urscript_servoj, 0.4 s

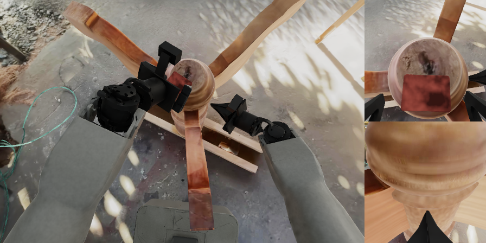R joints -13 -12 21 48 -2 19 44, 593 -76 650, 49 80 -34, 85 -52 0, 0. L joints 5 10 -20 -90 0 46 15, 609 46 795, 59 -36 -72, -52 -86 0, 89. Camera 392 -12 1260, 23 6 -97, 7 -100 -5
servoj([-0.2308, -0.2022, 0.3742, 0.8381, -0.0286, 0.3257, 0.7632]) # right
rq_move(255) # right
servoj([0.0851, 0.1796, -0.3467, -1.5705, 0.0056, 0.8069, 0.2617]) # left
rq_move(2) # left

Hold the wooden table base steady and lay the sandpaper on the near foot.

servoj([-0.2316, -0.1989, 0.3760, 0.8383, -0.0248, 0.3202, 0.7557]) # right
servoj([0.0868, 0.1794, -0.3486, -1.5705, 0.0056, 0.8066, 0.2634]) # left
